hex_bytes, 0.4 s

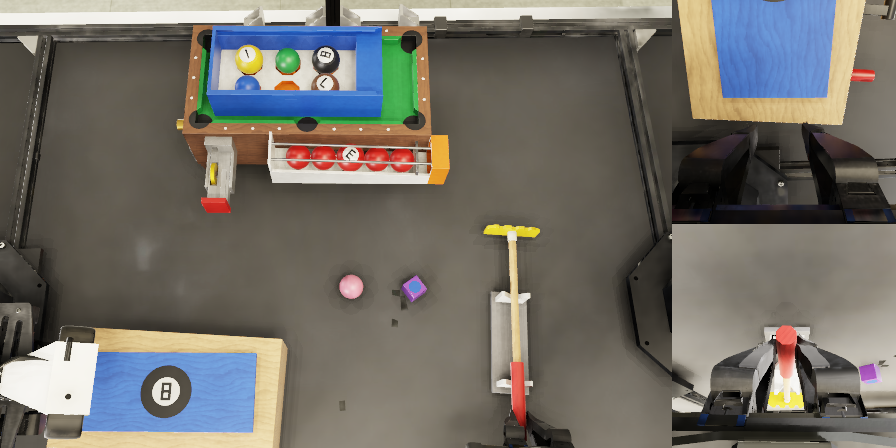R 202 743 15, 2 86 50, -100 -1 6, 13. L -308 677 46, 11 99 -1, -1 -1 -100, 34. Camera 782, -1 95 33, 100 1 0

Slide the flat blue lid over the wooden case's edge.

80080080080080080096C8018087FE7F680880A766
